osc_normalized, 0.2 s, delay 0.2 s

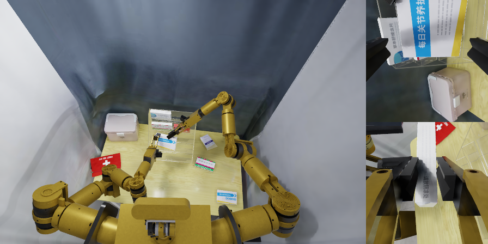R 470 12 354, -27 74 -62, 79 -20 -58, 22. L 438 81 333, 80 -14 -58, -57 14 -81, 90. Camera -111 -49 1466, 52 -1 -86, 1 -100 2

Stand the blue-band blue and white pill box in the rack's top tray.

[0.230, -0.086, 0.186, -0.059, -0.254, 0.072, 0.68, 0.002, -0.003, -0.002, -0.009, -0.002, 0.002, -0.99]
